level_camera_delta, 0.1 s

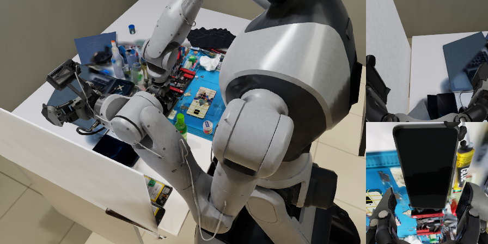R -95 808 734, -8 100 2, -89 -8 45, 91. L -308 529 504, -85 23 47, 48 0 88, 121. Camera 868, 0 78 62, 100 0 0

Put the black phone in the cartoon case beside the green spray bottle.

R502516504501500499502 L500500500500500500500
